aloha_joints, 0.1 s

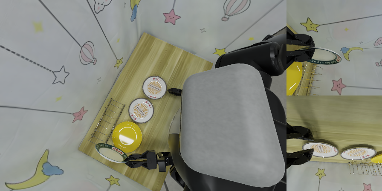R joints 56 -49 44 -126 66 50 -23, 122 -205 41, 84 12 -53, 52 7 85, 26. L joints 63 4 -13 -120 -10 -29 47, 201 285 165, 85 51 -12, 50 -86 -7, 5. Camera 216 43 862, 7 -17 -98, -91 -42 0
[1.099, 0.073, -0.231, -2.092, -0.172, -0.513, 0.812, 0.05, 0.982, -0.853, 0.775, -2.208, 1.155, 0.872, -0.404, 0.28]

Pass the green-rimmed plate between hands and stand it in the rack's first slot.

[1.033, 0.071, -0.230, -2.074, -0.164, -0.482, 0.798, 0.00, 0.981, -0.854, 0.774, -2.207, 1.154, 0.871, -0.401, 0.28]
